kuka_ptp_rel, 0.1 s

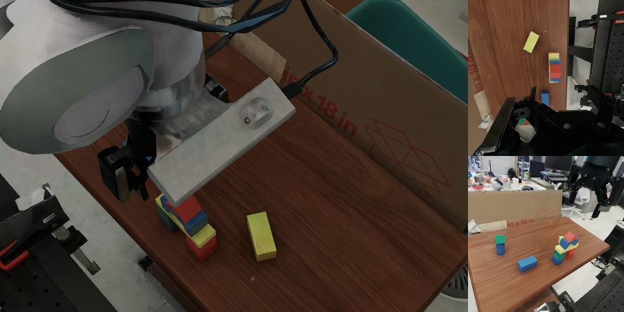R joints 9 0 -6 -142 -1 142 -87, 474 26 210, 1 0 -100, -100 -2 -1, 88. Camera 328 -243 792, 31 36 -88, 75 -66 0

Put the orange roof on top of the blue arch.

PTP_REL {A1 0.13, A2 -0.01, A3 -0.13, A4 0.00, A5 0.01, A6 -0.01, A7 -0.01}
GRIP(87.9)
